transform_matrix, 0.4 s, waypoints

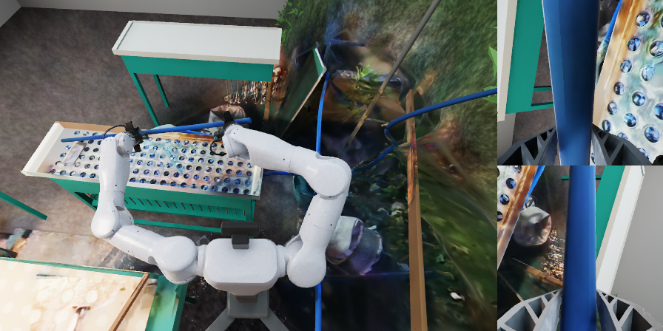R 542 67 434, 82 23 -52, 48 23 85, 22. L 616 513 272, 78 3 -63, -61 -18 -77, 22. Camera -173 -39 1279, 52 2 -86, 1 -100 -2
right matrix: -0.314 0.477 0.821 0.542 0.946 0.234 0.226 0.067 -0.085 0.847 -0.524 0.434; gripper: 0.022
left matrix: 0.137 -0.612 0.779 0.616 -0.983 -0.179 0.032 0.513 0.120 -0.770 -0.627 0.272; gripper: 0.022

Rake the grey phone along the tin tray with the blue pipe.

right matrix: -0.333 0.446 0.831 0.546 0.936 0.265 0.233 0.089 -0.117 0.855 -0.505 0.441; gripper: 0.000
left matrix: 0.153 -0.591 0.792 0.619 -0.977 -0.212 0.031 0.532 0.150 -0.778 -0.610 0.268; gripper: 0.000
